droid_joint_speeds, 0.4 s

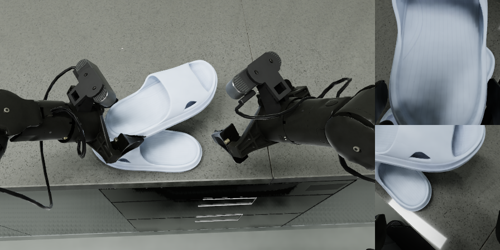R joints 37 67 -65 5 53 0, 242 -74 175, 44 45 -77, 65 -75 -7, 99. L joints -10 70 -52 -43 53 63, 268 125 119, 36 -60 -71, -85 -53 2, 88. Camera 2 18 633, 45 -1 -89, -2 -100 0

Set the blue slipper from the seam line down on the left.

[-0.10, -0.37, 0.30, 0.15, -0.03, -0.33, 0.00, 0.79, -0.67, 0.47, 0.19, 0.00, -0.39, 0.53]
